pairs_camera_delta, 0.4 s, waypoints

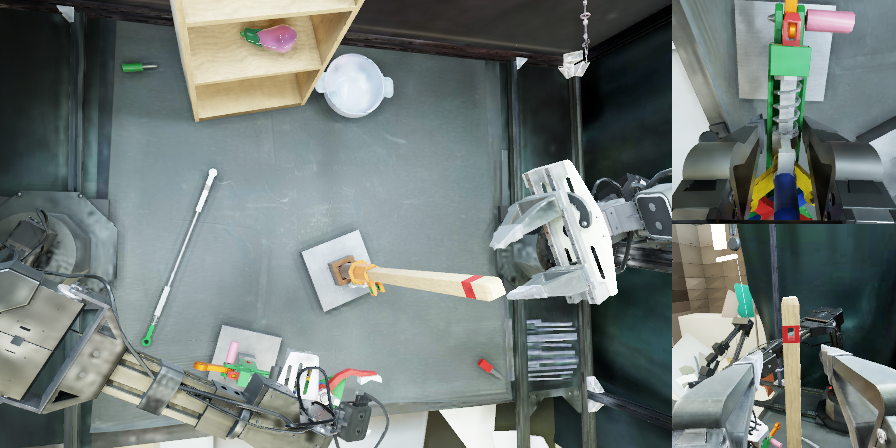R 167 43 431, -80 33 -50, -37 -93 -4, 44. L -97 253 714, -28 3 96, 21 -97 9, 26. Camera 850, 26 -7 -96

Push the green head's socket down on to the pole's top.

R: position x=+1 y=+1 z=-1 rotation rx=-0.1 ry=+0.0 rz=+0.1 grip=+1 | L: position x=+3 y=+0 z=-4 rotation rx=-0.9 ry=+0.6 rz=-0.1 grip=-12
